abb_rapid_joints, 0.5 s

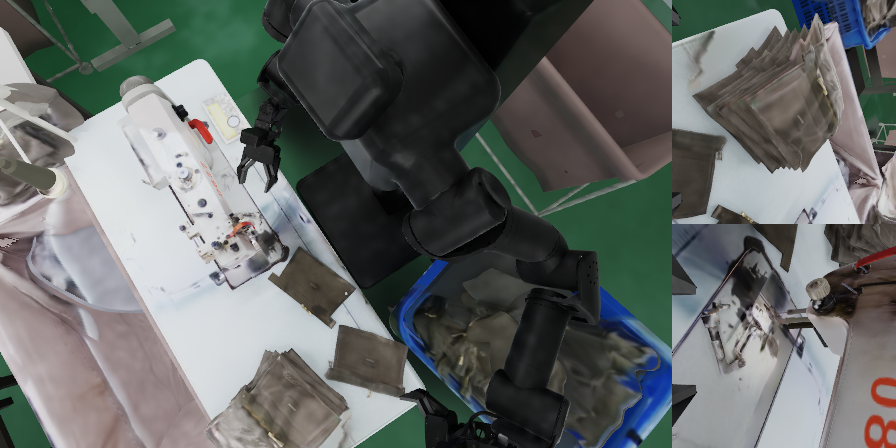R joints 48 -17 2 -129 3 12 24, 253 -141 60, 69 53 -50, 61 -79 0, 67. L joints 42 32 59 -113 19 25 -71, 259 525 204, 68 -42 -60, -53 -85 0, 107. Camera 219 222 1050, -10 -15 -98, -84 54 0
T_ROB_R: MoveAbsJ [47.9,-17.0,2.2,-128.9,2.7,12.4,24.4], vmax, fine, tool0;
T_ROB_R: g_MoveTo 66.7;
T_ROB_L: MoveAbsJ [42.4,31.5,59.0,-113.1,19.4,25.0,-70.6], vmax, fine, tool0;
T_ROB_L: g_MoveTo 106.6;

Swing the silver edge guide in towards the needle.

T_ROB_R: MoveAbsJ [42.4,-19.1,6.9,-124.9,2.0,13.6,20.8], vmax, fine, tool0;
T_ROB_R: g_MoveTo 0.0;
